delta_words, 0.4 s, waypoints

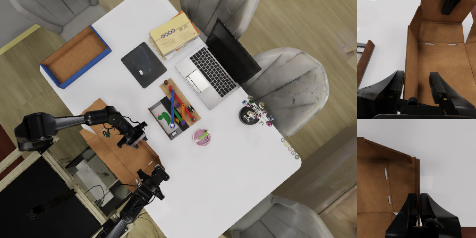R -115 998 -202, 7 100 3, 68 -2 -74, 3. L -181 1007 -24, 42 75 -52, -76 -2 -65, 39. Camera 1063, 0 100 9, 100 0 0

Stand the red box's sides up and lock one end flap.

R right 3 up 3 away 1 tipaway 1 cw 1 close 3 L left 19 up 2 near 19 tipaway 1 cw 2 close 16
